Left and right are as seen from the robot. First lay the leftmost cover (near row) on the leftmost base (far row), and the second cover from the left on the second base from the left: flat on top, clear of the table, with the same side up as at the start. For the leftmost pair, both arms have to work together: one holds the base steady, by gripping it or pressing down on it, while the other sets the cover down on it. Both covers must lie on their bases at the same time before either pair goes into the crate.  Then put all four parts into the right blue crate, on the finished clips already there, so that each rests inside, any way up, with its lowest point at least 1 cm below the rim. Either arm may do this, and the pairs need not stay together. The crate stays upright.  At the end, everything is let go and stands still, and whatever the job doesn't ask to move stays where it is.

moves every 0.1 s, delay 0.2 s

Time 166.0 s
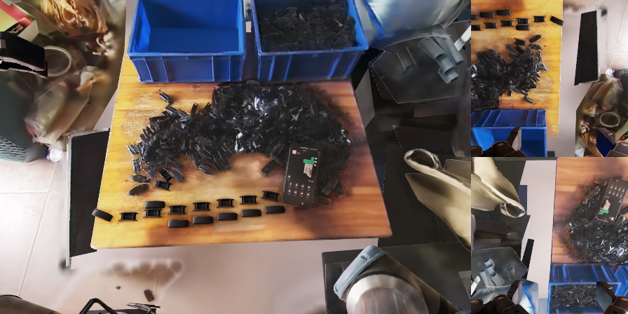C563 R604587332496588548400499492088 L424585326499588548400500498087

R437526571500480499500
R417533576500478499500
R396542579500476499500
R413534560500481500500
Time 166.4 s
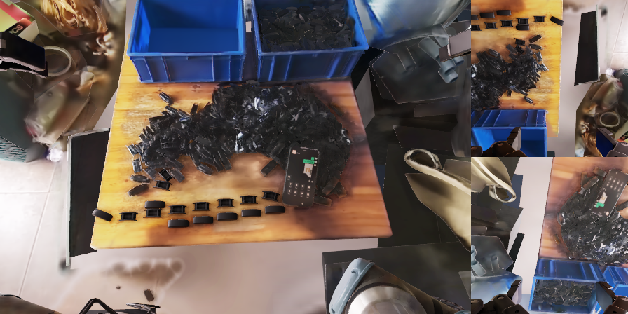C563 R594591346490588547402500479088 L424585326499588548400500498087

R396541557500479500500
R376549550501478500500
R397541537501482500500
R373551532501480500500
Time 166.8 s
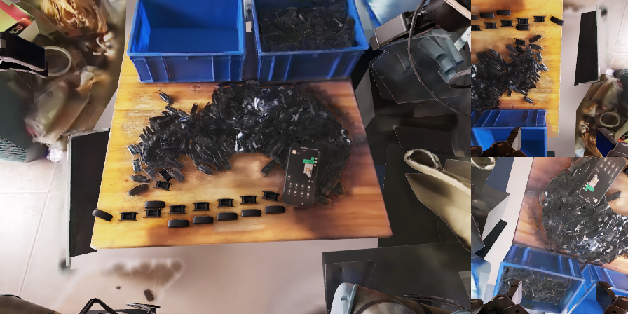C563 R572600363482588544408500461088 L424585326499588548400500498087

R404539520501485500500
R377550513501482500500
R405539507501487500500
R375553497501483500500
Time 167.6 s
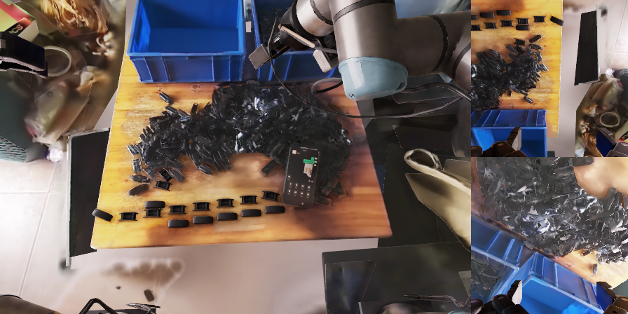C563 R518622372470587539422501437088 L424585326499588548400500498087

R403545470500487501500
R379559451501484501500
R408546460501488501500
R387559439501485501500
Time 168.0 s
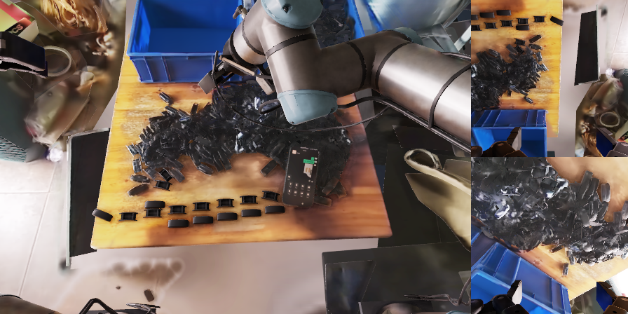C563 R491634366464587535431501428088 L424585326499588548400500498087

R414545451501489501500
R397557430501486501500
R423544444500489501500
R410555425500486501500
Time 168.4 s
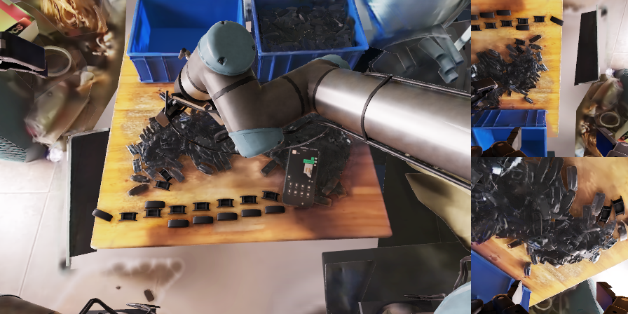C563 R467647354460586531439501420088 L424585326499588548400500498087

R405562409500485501500
R424551423500488501500
R424555413500487501500
R431554410500488501500
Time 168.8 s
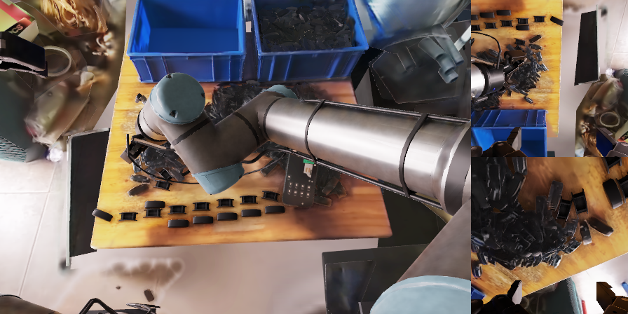C563 R445659338456586527449500414088 L424585326499588548400500498087

R436553410500488501500
R446547417501489501500
R460536435501492501500
R475524457500495501500
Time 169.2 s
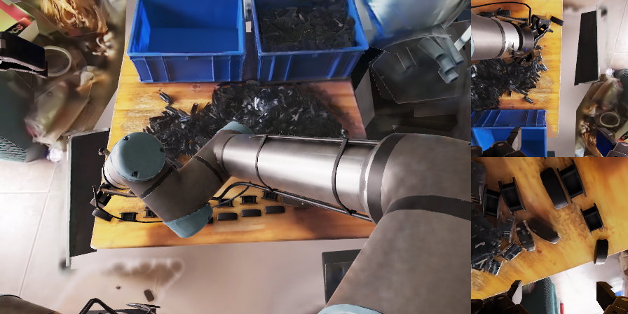C563 R428672317453585522458500409088 L424585326499588548400500498087

R485514475500497501500
R492508487
R496504494
R498502497
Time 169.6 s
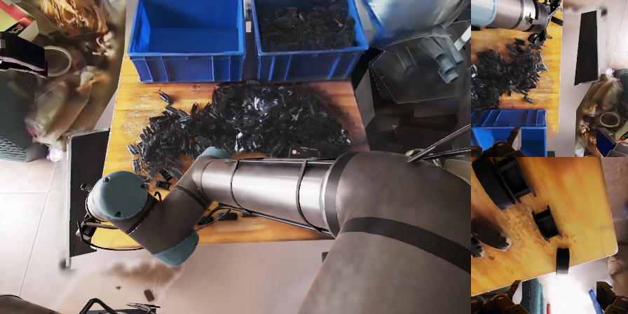C563 R420679305451585520463500407088 L424585326499588548400500498087

R499501498
hold
hold
hold
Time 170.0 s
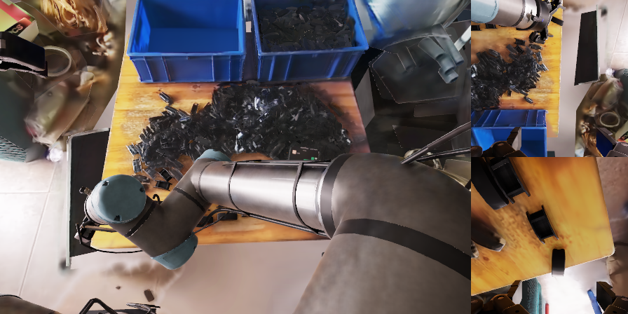C563 R420680303451585519463500407088 L424585326499588548400500498087

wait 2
R500503500500500500460
R500506500500500500460
R500508500500500500460
R500509500
R500509500500499500460
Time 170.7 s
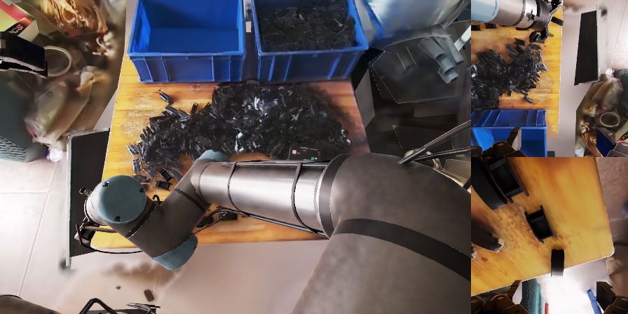C563 R420680303450585519463500407082 L424585326499588548400500498087

R500508500500499500473
R500507500500499500486
R501507500500499500487
R501506501
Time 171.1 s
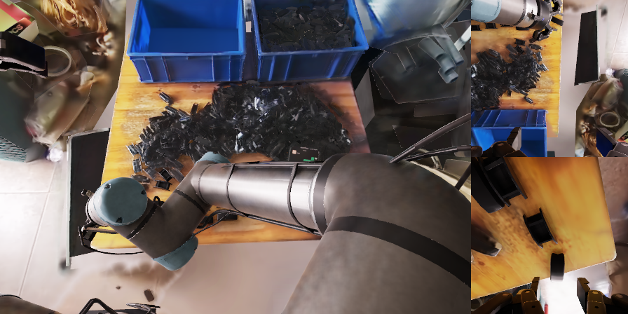C563 R420682303450585519464500407043 L424585326499588548400500498087

R501506501
R501505501
R501505501
R501505501
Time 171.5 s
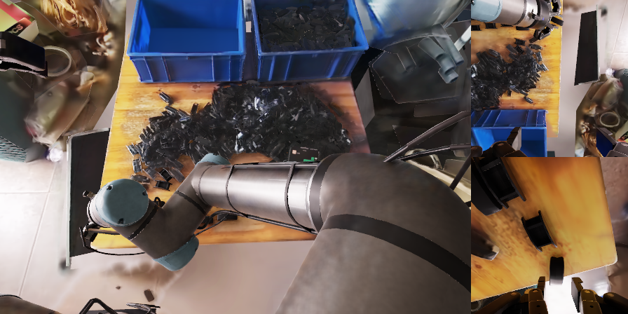C563 R420684303450585519464500407035 L424585326499588548400500498087

R500505501
R500505501
R500504501
R500504501
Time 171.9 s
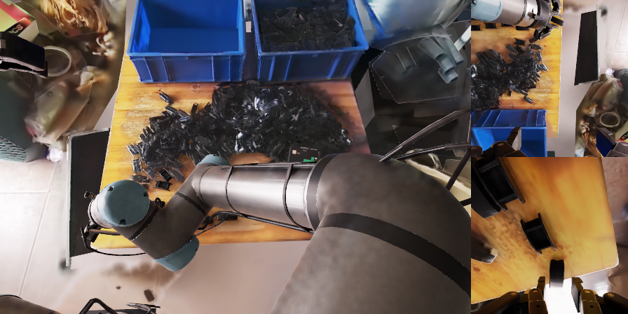C563 R420685303450585519464500407035 L424585326499588548400500498087

R500504501
R500504501
R500504501
R501503501
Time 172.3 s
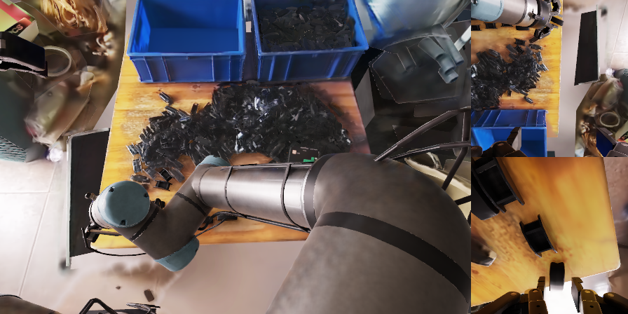C563 R420686303450585519464500407035 L424585326499588548400500498087

R501502501
hold
hold
hold
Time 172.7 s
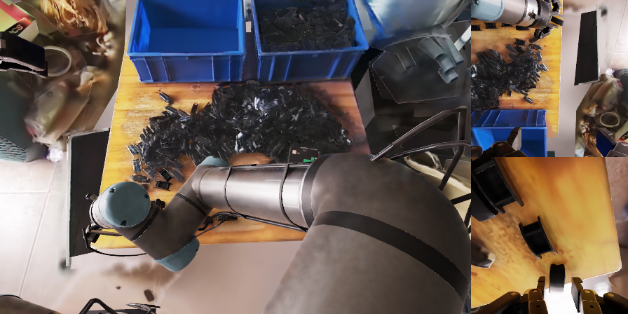C563 R420687303450585519464500407035 L424585326499588548400500498087

hold
R500501501500500499466
R500501501500500499466
R500500501500500499466
hold
R499499500500500500477
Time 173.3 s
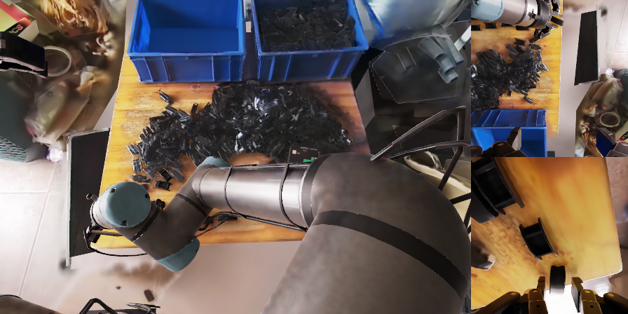C563 R420687303451585519464500407029 L424585326499588548400500498087

R500499500500500500482
R500493500500500500482
R500488500500500501482
R505481499500497501490
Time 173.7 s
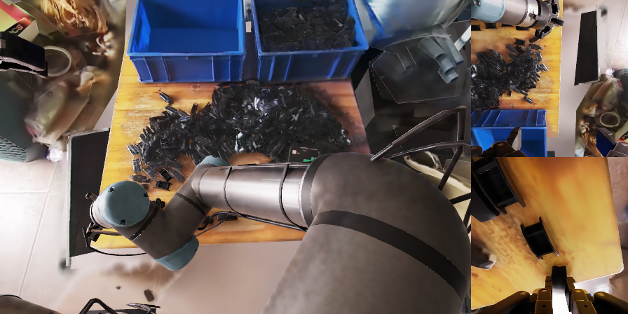C563 R420687303451585519464500407019 L424585326499588548400500498087

R510474499500495501490
R523471499500489501490
R534469498500483500490
R545467498500478500490
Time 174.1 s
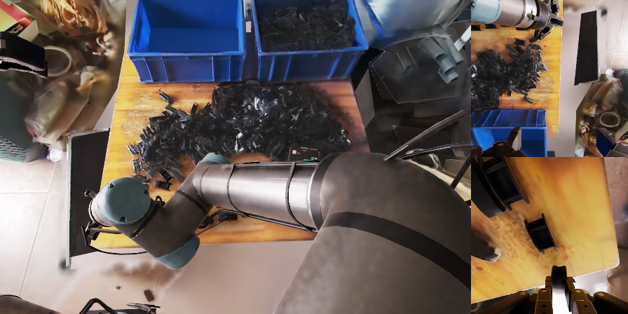C563 R421683303450585518466500406019 L424585326499588548400500498087

R552466498500475501490
R551467497500475501490
R549469497500477501490
R540475497500481501490
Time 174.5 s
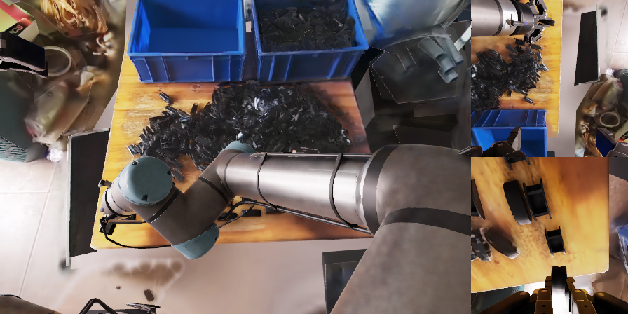C563 R430676303448585509482500402019 L424585326499588548400500498087

R532480498500485501490
R522486498500490501490
R513491499500493501490
R507495499500496500490
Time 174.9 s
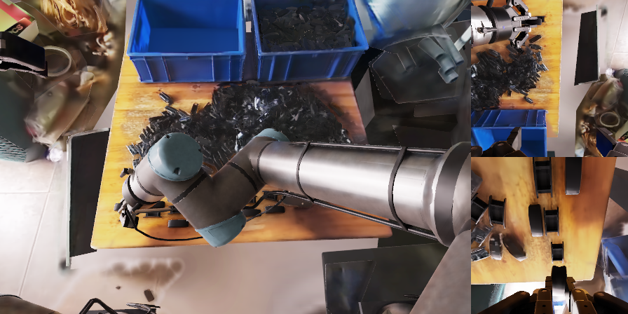C563 R440670302447585500499500400019 L424585326499588548400500498087

R504497499
R502498499
hold
hold
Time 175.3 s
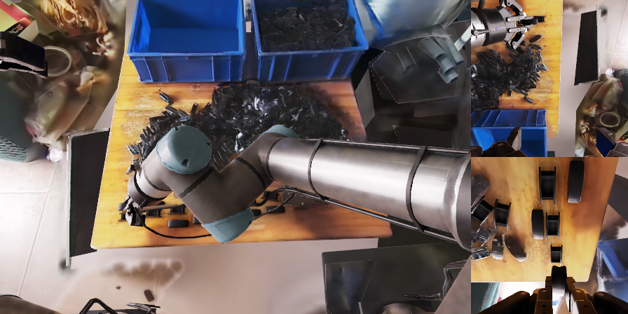C563 R443668302447585498503500400019 L424585326499588548400500498087

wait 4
L500503501500499499500
L501511503498496497500
L503523505497492494500
L505539508494486491500
